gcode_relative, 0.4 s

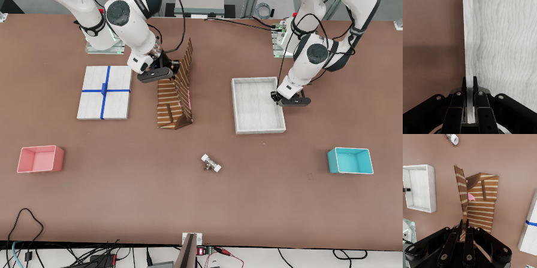R 332 -103 181, -8 27 -96, 9 -96 -28, 12. L 365 405 30, -1 0 -100, 4 -100 0, 9. Camera 837 30 933, -31 0 -95, -2 100 0

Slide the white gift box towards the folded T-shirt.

T1 G91 G1 X1.8 Y-24.2 Z-26.7 A9.9 B0.7 C-0.1 S0.0
T2 G91 G1 X-11.5 Y-48.1 Z-0.4 A0.1 B0.0 C0.2 S0.3
